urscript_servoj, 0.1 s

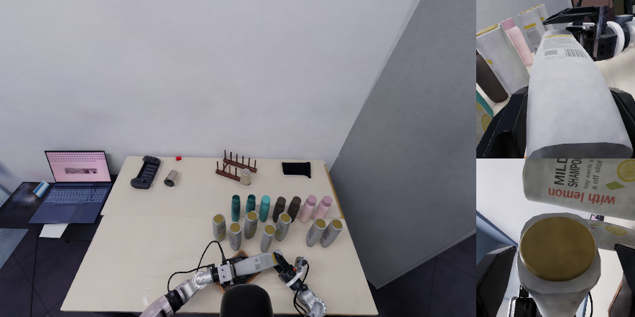R joints -6 -4 -32 -6 93 68 18, 278 -121 126, 75 61 25, 26 8 -96, 81. L joints -34 58 -51 -16 -34 -17 -21, 243 -18 130, 23 -97 -5, -93 -20 -32, 51. Camera -43 44 1009, 69 -4 -72, -4 -100 2
servoj([-0.0984, -0.0664, -0.5502, -0.1063, 1.6241, 1.1870, 0.3077]) # right
rq_move(6) # right
servoj([-0.5909, 1.0037, -0.8950, -0.2732, -0.5876, -0.2956, -0.3746]) # left
rq_move(98) # left

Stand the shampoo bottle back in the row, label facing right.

servoj([-0.1249, -0.0936, -0.5575, -0.0878, 1.6773, 1.2034, 0.2614]) # right
rq_move(75) # right
rq_move(208) # left
